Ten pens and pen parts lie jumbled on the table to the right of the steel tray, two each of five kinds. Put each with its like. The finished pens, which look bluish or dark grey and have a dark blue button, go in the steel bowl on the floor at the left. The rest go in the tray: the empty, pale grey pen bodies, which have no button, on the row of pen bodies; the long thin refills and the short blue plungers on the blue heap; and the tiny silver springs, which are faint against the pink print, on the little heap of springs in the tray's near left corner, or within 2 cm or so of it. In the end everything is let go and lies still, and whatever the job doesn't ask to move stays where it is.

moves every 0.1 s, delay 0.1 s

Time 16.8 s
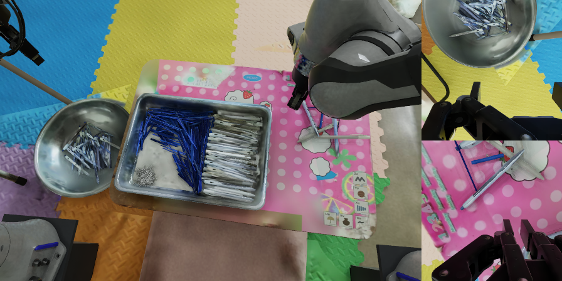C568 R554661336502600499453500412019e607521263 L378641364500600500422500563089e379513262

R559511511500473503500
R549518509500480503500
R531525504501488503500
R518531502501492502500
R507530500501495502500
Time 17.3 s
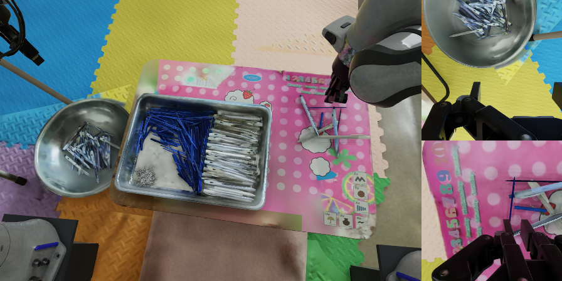C568 R576665341502600499477500403019e613521265 L378641364500600500422500563089e379513262

R501526499500496502500
R498517499500497502500
R497508500
R497502502
R497500503
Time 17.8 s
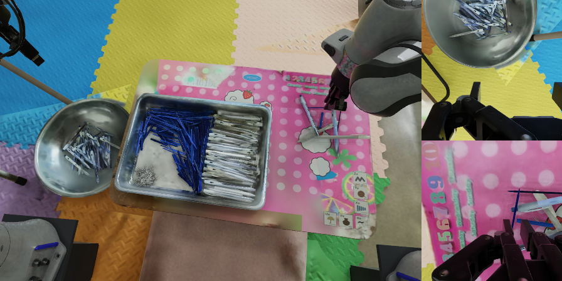C568 R578673340501600498480498402019e615524270 L378641363500600500422500563089e379513262

R498499503
R498500503
R499500502
hold
hold
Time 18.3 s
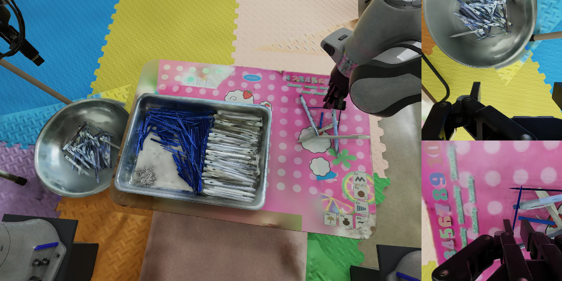C568 R577673341500600499480499402019e615524270 L378641363500600500422500563089e379513262

hold
hold
hold
hold
hold
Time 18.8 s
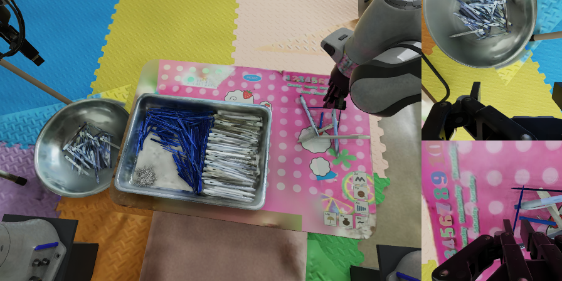C568 R577673341500600499482499402019e615524270 L378641363500600500422500563089e379513262

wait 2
R499504498501502500500
R499507497
R499508496500503500500
R498509496500504500500
R498509498500504500500
R498509499500503499500
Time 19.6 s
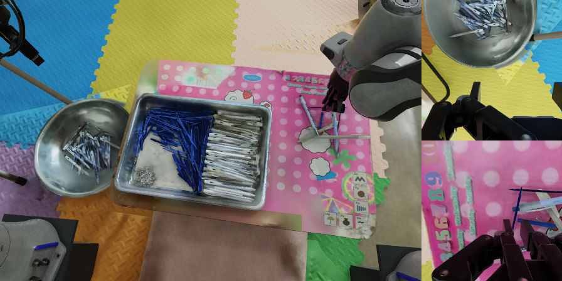C568 R577675340499600499481499402019e614525272 L378641363500600500422500563089e379513262

R499508499
R499508500
R499505501
R499503502
R499501503
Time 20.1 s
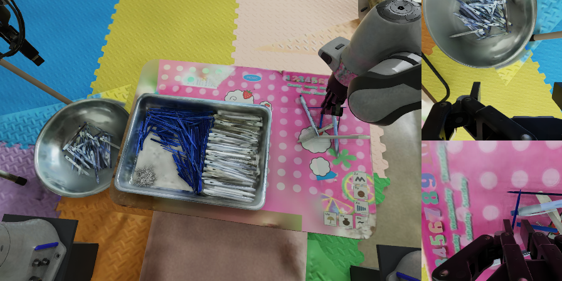C568 R577678339500600499481499402019e614526273 L378641363500600500422500563089e379513262

R498500503
R498499503
R498499503
R499500502
hold
